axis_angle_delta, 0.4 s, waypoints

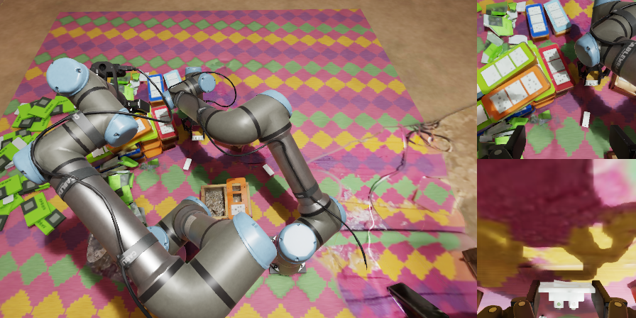R 555 140 18, -59 0 -81, 0 -100 0, 57. L 373 286 421, 47 -3 -88, -1 -100 3, 87. Camera -173 -39 1059, 50 -2 -87, -2 -100 0

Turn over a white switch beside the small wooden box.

right position: 0.0 0.0 0.0; rotation: 0.01 -1.00 0.00 5.2; gripper: 7.1
